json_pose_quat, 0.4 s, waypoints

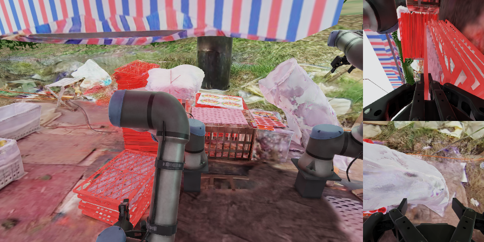R 372 -537 618, 50 0 -87, 0 -100 0, 87. L -291 575 169, 97 25 0, 0 0 -100, 9. Camera -866 293 791, 92 8 -39, 9 -100 0
{"right": {"position": [0.372, -0.537, 0.618], "rotation": [0.000, -0.966, 0.002, -0.259], "gripper": 0.087}, "left": {"position": [-0.291, 0.575, 0.169], "rotation": [0.558, -0.560, 0.435, -0.432], "gripper": 0.009}}

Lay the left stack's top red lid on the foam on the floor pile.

{"left": {"position": [-0.289, 0.574, 0.157], "rotation": [0.549, -0.569, 0.441, -0.425], "gripper": 0.023}}
